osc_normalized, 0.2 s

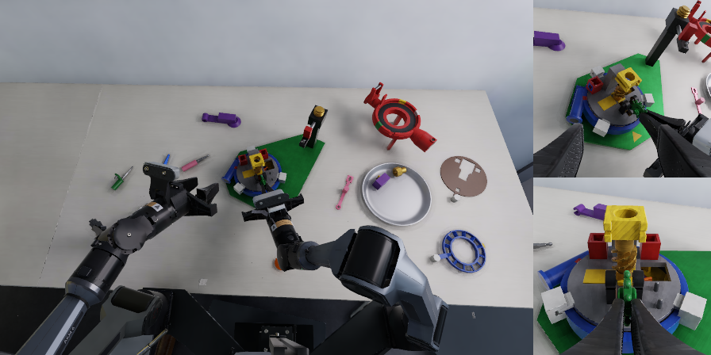R 316 44 78, 88 33 -35, 35 -94 1, 5. L 253 179 231, 71 -44 -55, -33 -90 30, 52. Camera -17 24 871, 42 2 -91, 5 -100 0

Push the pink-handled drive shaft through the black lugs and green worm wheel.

[-0.002, 0.000, 0.001, 0.000, 0.000, 0.000, 1.00, -0.003, -0.001, -0.003, 0.000, 0.000, 0.000, -0.04]
